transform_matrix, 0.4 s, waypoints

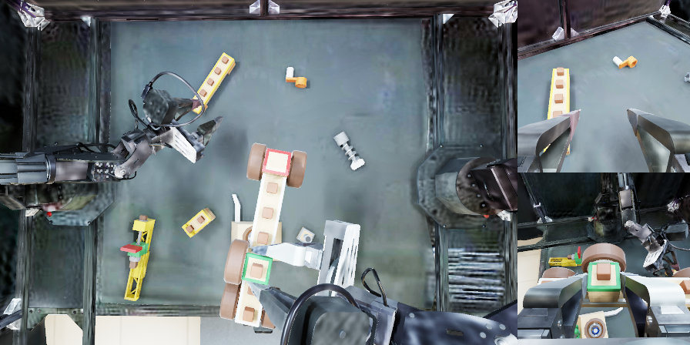R -100 0 365, 15 84 -52, 98 -18 -1, 31. L 158 124 100, 58 -65 -49, -67 -73 16, 51. Camera -1 1 700, 4 2 -100, 1 -100 -2
right matrix: 0.104 0.983 0.152 -0.100 0.510 -0.183 0.840 0.000 0.854 -0.010 -0.521 0.365; gripper: 0.031
left matrix: 0.459 -0.669 0.584 0.158 -0.234 -0.726 -0.647 0.124 0.857 0.161 -0.490 0.100; gripper: 0.051

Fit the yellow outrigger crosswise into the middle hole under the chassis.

right matrix: 0.096 0.985 0.146 -0.102 0.487 -0.175 0.855 -0.001 0.868 -0.011 -0.497 0.375; gripper: 0.000
left matrix: 0.421 -0.546 0.724 0.199 -0.264 -0.837 -0.478 0.163 0.868 0.010 -0.497 0.051; gripper: 0.052
